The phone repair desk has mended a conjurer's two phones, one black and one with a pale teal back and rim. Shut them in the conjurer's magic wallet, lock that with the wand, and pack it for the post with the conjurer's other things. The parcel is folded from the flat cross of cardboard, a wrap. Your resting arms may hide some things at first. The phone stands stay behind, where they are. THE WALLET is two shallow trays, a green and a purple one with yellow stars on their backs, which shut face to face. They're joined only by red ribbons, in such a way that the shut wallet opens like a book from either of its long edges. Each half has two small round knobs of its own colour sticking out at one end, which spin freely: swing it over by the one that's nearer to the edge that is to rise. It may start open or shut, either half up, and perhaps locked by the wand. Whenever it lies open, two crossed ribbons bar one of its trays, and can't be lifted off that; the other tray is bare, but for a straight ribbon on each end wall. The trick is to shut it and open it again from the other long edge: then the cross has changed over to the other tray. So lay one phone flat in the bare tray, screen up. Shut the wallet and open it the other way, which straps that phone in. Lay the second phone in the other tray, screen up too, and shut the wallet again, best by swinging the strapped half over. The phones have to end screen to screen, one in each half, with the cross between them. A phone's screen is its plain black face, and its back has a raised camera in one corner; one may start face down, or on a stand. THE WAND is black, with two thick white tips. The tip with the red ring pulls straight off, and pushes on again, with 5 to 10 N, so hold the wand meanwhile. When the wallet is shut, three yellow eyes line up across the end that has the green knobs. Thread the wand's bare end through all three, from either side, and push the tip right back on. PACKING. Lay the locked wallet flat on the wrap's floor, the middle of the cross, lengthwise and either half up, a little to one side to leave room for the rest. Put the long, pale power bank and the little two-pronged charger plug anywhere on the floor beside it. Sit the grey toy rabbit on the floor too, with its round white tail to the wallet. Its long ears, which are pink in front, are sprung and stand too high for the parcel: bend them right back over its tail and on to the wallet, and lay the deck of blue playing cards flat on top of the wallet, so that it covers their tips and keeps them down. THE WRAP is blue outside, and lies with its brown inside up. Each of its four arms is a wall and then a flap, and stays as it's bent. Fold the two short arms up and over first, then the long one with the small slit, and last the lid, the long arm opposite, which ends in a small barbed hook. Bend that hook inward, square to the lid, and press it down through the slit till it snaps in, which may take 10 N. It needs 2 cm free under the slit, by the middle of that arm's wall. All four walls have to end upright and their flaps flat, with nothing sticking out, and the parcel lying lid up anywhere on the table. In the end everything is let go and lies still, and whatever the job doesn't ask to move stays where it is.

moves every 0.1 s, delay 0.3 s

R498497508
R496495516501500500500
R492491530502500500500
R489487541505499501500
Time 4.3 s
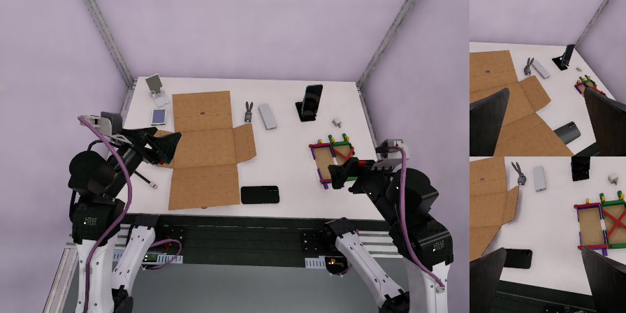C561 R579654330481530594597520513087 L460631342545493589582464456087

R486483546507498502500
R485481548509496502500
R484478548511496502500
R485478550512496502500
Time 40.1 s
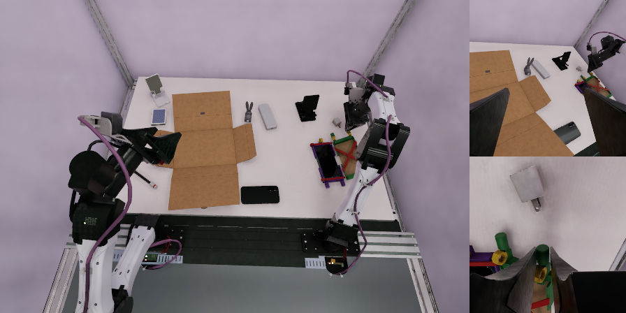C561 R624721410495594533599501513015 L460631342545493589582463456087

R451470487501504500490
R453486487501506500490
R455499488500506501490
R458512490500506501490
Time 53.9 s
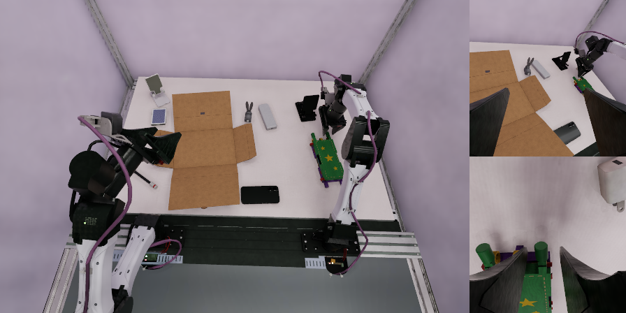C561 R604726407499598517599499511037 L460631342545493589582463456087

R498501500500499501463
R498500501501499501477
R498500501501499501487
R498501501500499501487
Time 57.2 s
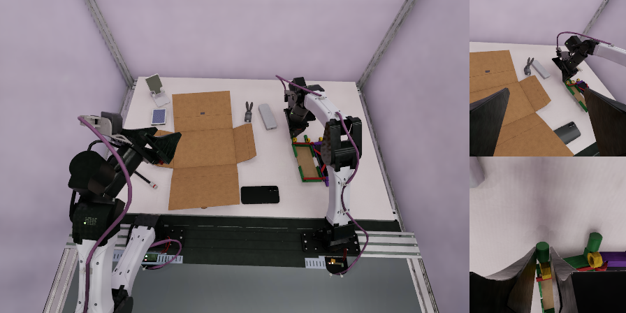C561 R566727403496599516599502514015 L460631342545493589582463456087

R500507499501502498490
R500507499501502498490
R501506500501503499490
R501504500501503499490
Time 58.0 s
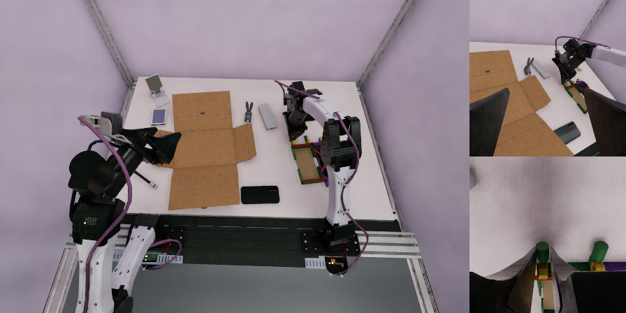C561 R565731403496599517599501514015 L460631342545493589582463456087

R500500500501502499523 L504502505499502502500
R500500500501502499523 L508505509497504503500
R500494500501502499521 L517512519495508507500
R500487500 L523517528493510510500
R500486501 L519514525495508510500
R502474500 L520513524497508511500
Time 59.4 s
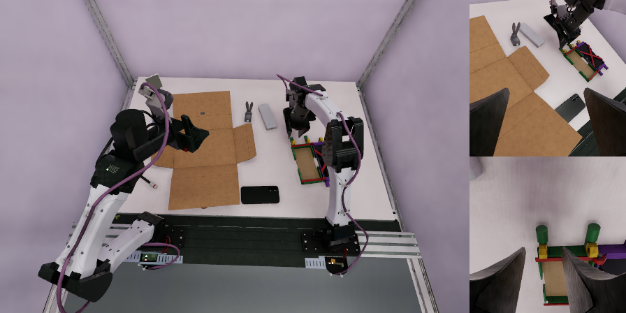C561 R566725402497599517599501511041 L476647356563521575577469444087

R522462486509502500500 L523502507505509507500
R521462488511502500508 L522501505506509506500
R522462486512502500508 L524501504506510506500
R526459480513503499506 L531506505506512507500
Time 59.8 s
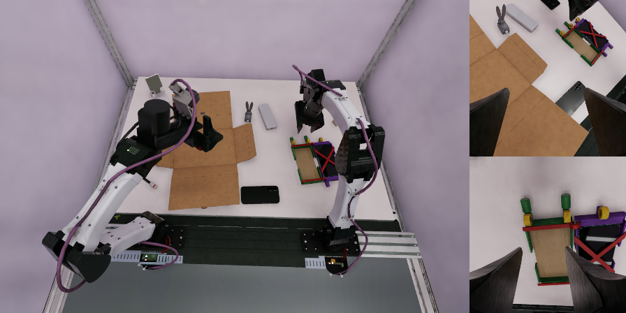C561 R575708397497596528600502504049 L488658361569535563572474435087

R522461486513502499500 L524504506505510506500
R521459487515502499507 L524508504505510506500
R521463484515502499507 L525507502505510506500
R525465477514503498506 L532510500505513507500
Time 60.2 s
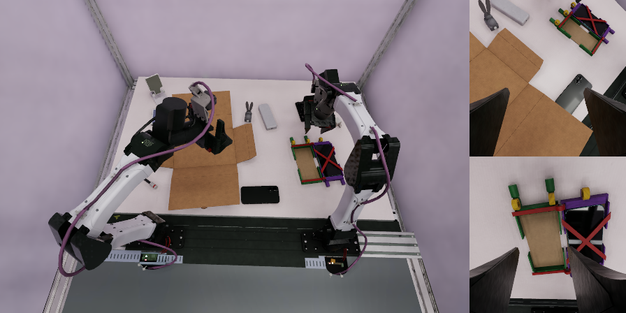C561 R581701391498594534600502499057 L495663361573542555566479428087

R521469483513502498500 L527506500505511505500
R520467482515502498508 L525508500505510505500
R519470480516502497507 L525508499505510505500
R523471472516503497505 L530513497505513506500
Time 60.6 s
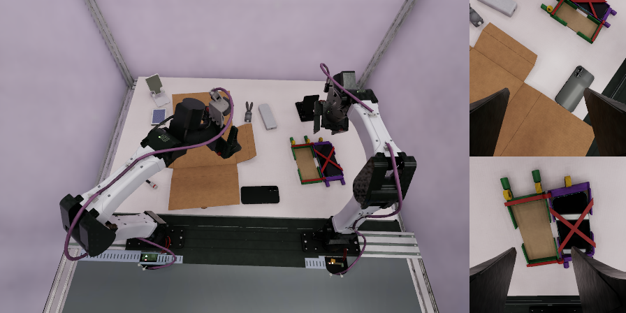C561 R587692385500590543600503494064 L503671360574549546560483422087

R520473480514502497500 L526509498504511505500
R519472480516503496508 L524511497504511505500
R517477477516503496508 L525510495505511505500
R520481468516504496506 L530514492505513505500
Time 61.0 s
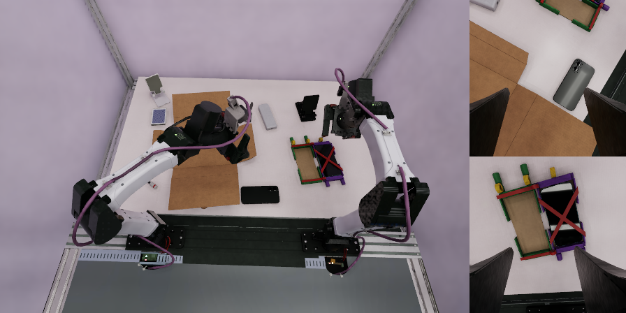C561 R591687378502586550600503491070 L509677359574554539554486417087

R517480476514503496500 L525510493505511504500
R515480480516503495508 L524512493504511504500
R512485481516502494508 L524512492505512504500
R514492474515503494506 L529517490505514505500
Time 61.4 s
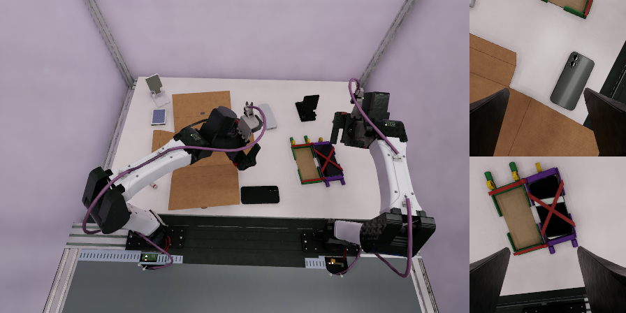C561 R596683368507580559599503485078 L516685356573561530546489412087

R514489477515503494500 L531523485504515506500
R512485486514502494500 L529525483504515507500
R508488493512501495500 L527523484504515506500
R505492499508500496500 L526522484505515505500
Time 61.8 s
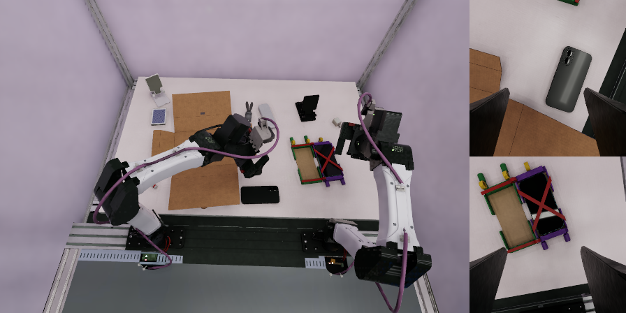C561 R601680357514571569598502478085 L524695352571567520534492406087

R504494502506499497500 L525521484505515504500
R503491505505498497500 L522519485504513504500
R503492506505498497500 L518513489504511502500
R502492506504498497500 L516509494504508501500
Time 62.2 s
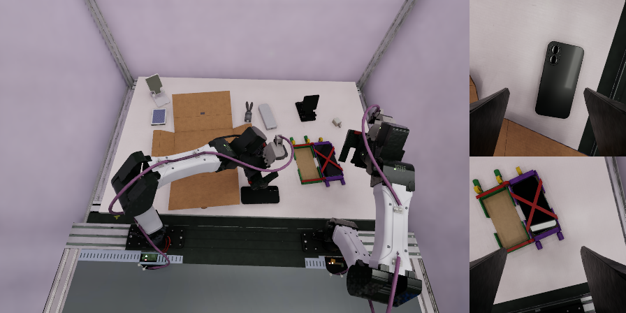C561 R603679352518566573597501475085 L531706345566574510521494402087

R502492506505498497500 L513506496504507500500
R502492506505498497500 L512505497504506499500
R502492506504498497500 L511505497503506499500
R502492506504498497500 L510503497503505499500
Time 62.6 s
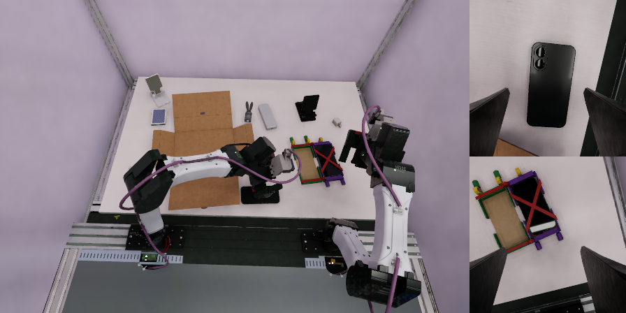C561 R603679352518565574597501475085 L534714340563578504512496401087

R502491505504498497500 L508504497502504499500
R502491506504498497500 L507503497502504499500
R502491506504498497500 L506503498502503499500
R502491506504498497500 L504505499
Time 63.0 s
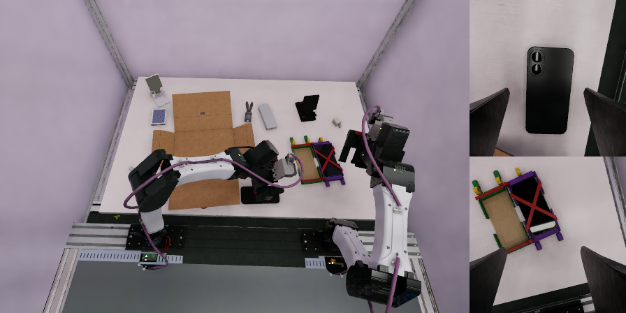C561 R603679352519565574597501475085 L536717339562578503508498400087

R502491505505498497500 L503507499
R502491505505498497500 L502507499
R502491505504498497500 L500507498
R501492504504498498500 L499506497
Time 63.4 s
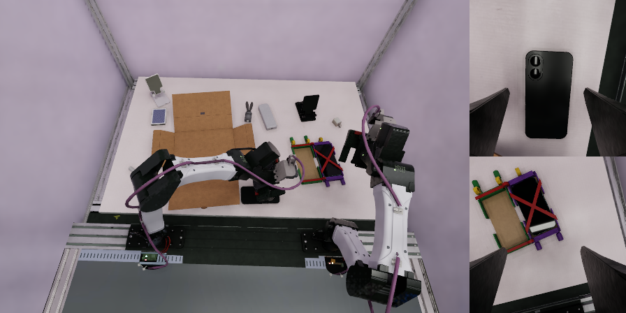C561 R603679353518565573597501475085 L537717339563578503507498400087

R501493504504498498500 L498506497
R501493504504498498500 L498506496
R501493504504498498500 L498506496
R501493503503499498500 L497506496
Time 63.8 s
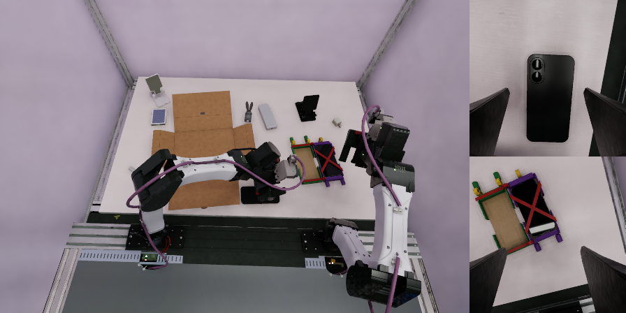C561 R604679353519564574597500475085 L538718339564577504507499400087

R501493503503499499500 L497506497
R501493503503499499500 L497506497
R501493503503499499500 L497506497
R500494503503499499500 L497506497
R500494503503499499500 L497506497
R500494503503499499500 L497506497
R500494503503499499500 L498505497
R500494503503499499500 L500503498
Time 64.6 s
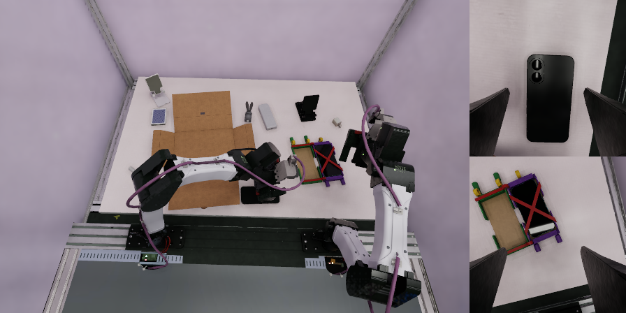C561 R604679353519564574597500475085 L538718339564577504507499400087

R500494503503499499500
R500495502503499499500
R500496501
R500497501
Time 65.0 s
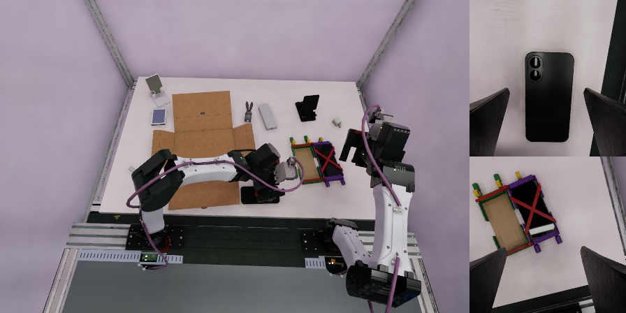C561 R604678353519564575597500476085 L538719339563578503506499400087

hold
hold
hold
L501503499
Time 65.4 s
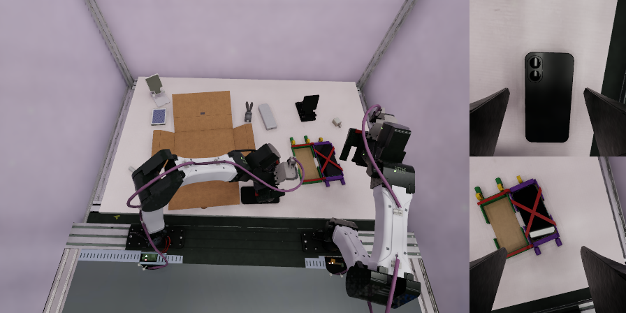C561 R604677354519562576597500476085 L538719339563578503505500400087

L502506499
L504514499
L504519499
L503517499
L502515500
L503510501
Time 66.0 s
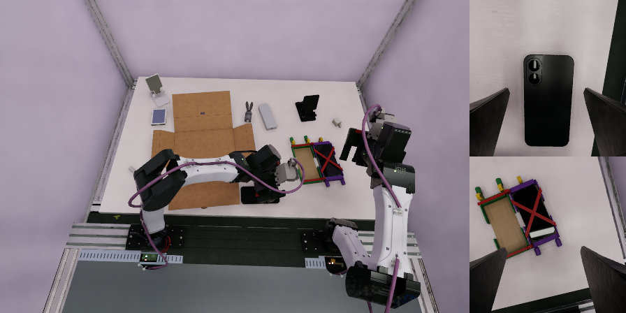C561 R604677354519562577597500476085 L539721338563578503505500400087

L503509501
L502507501
L501507500
L501507501
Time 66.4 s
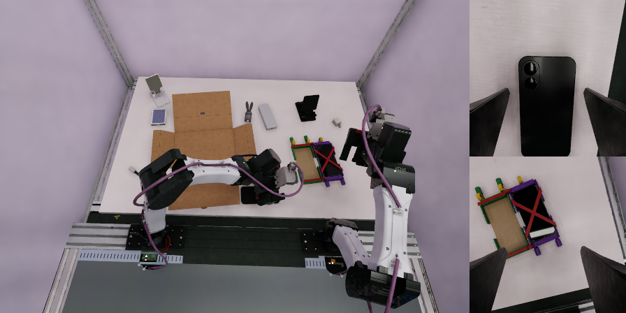C561 R604677354519562577597500476085 L539726338562578502504499400087

L501508501
L500507501
L499507500
L499505500
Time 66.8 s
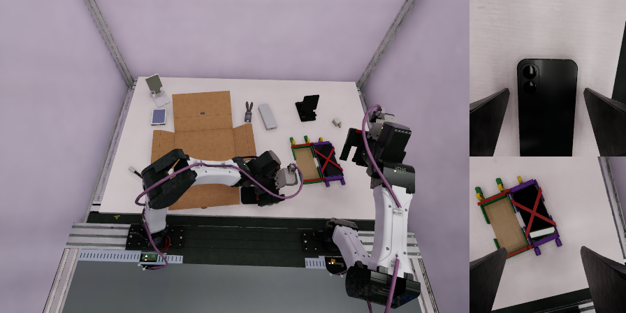C561 R604677354519562577597500476085 L540729338563578502504500400087

L500504501
L500503501
hold
hold
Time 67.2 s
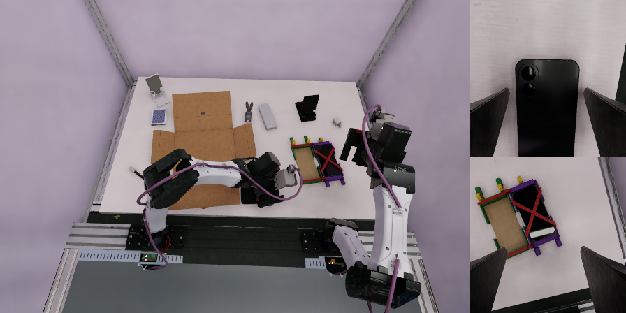C561 R604677354519562577597500476085 L539731338563578502504500400087

hold
hold
L499501500499500500460
L498501500500500500460
L499500500500500500460
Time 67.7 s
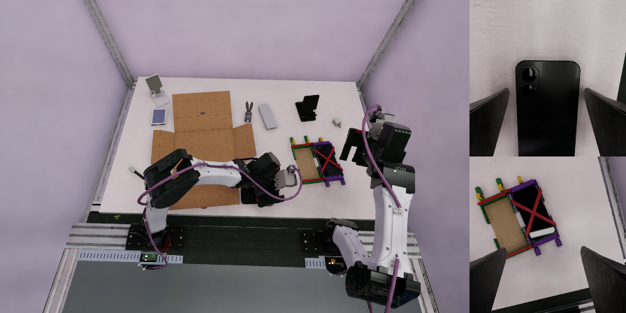C561 R604677354519562577597500476085 L540731338563578502504500400087

L499500499500500500460
L499500500500500500460
L499500500499500500460
L499495500
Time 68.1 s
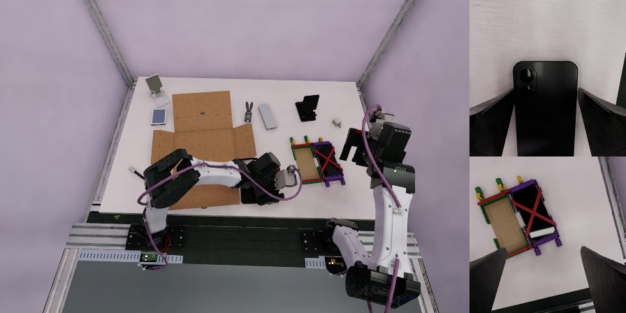C561 R604677354519562577597500476085 L540731338563578502504500400072

L499490500
L499478501499499500490
L498466503
L500458506497495497490
L503451510495492494490
L509449519493487487490
L514450526491483482490
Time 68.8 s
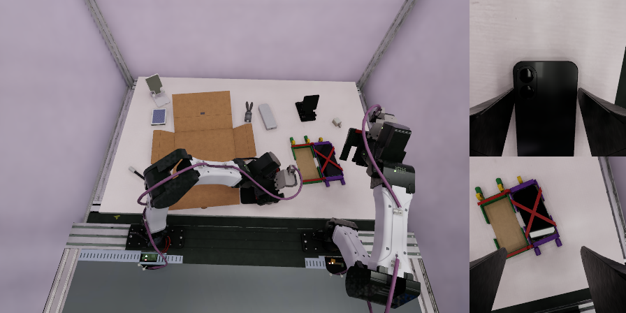C561 R604677354519562577597500476085 L539731337561579501504499400072

L515452529488481479490
L518452529487481477490
L518451528487482475490
L517450527487482474490
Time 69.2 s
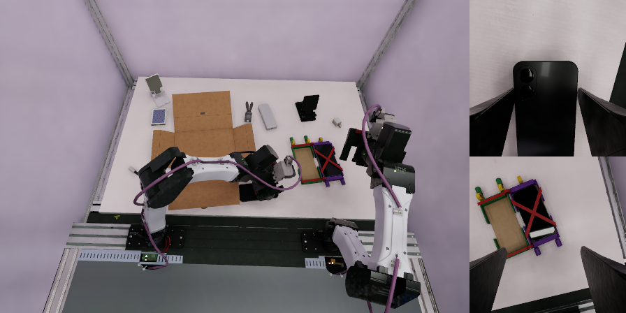C561 R604677354519562577597500476085 L538726341563577504516492402072

L515449526487483473490
L512449526486484473490
R495500506502499502500 L509446527486485472490
R491500513504498504500 L508444529486485472490
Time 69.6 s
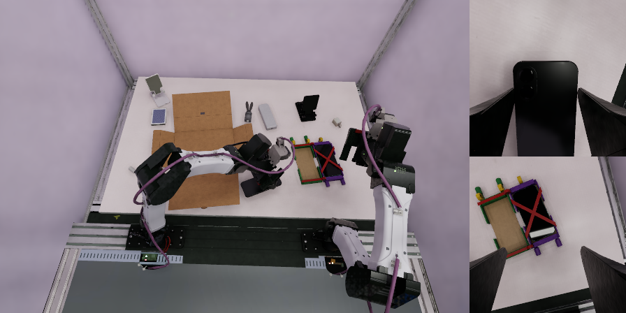C561 R604677354519562577597500476085 L540721350573568508533476409072

R482501524507497509500 L505442527487487472490
R475502534510497513500 L504440526488489472490
R474504531509497513500 L504445519491492476490
R471504532510498516500 L502444518492493476490
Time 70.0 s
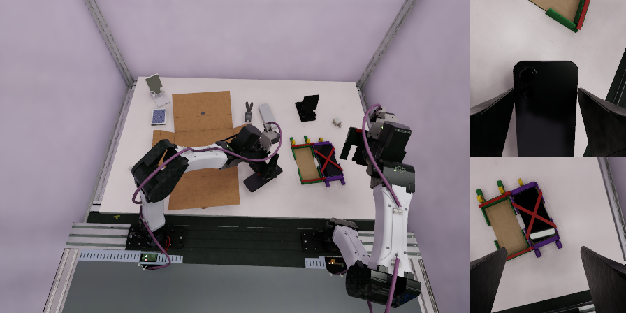C561 R604677355519561577597500476085 L540717357580558513542459419072

R468501532511498518500 L499444517492494476490
R469499530512498517500 L498445516493495478490
R464499531512497519500 L493442519493494477490
R462499530511496520500 L491440520493494476490
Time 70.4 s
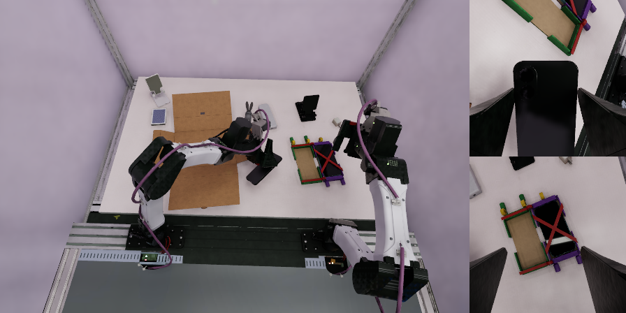C561 R598678363511556582597511480085 L539711364587547518545443431072

R465499526510496519500 L491442516495496477490
R462498524510495520500 L487440517494496476490
R459497522510495521500 L485438517493496475490
R462496518508495519500 L486441513495498478490
